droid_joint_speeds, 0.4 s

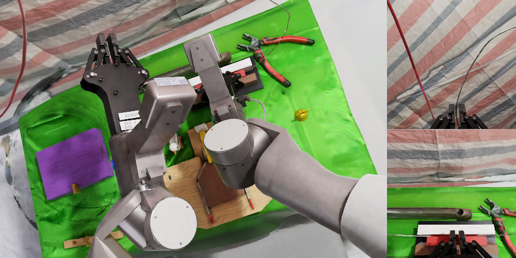R joints 28 12 -70 -56 64 3 -42, 508 -79 73, 72 -1 -69, -1 -100 -1, 5. L joints -22 16 69 -83 -5 24 58, 521 41 326, 100 -2 1, -1 -75 -66, 7. Camera 278 -105 713, 21 16 -96, -29 -93 -22

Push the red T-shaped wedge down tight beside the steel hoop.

[0.02, -0.01, 0.01, 0.00, -0.02, -0.03, -0.01, 0.92, 0.00, 0.00, 0.00, 0.00, 0.00, 0.00, 0.00, 1.00]
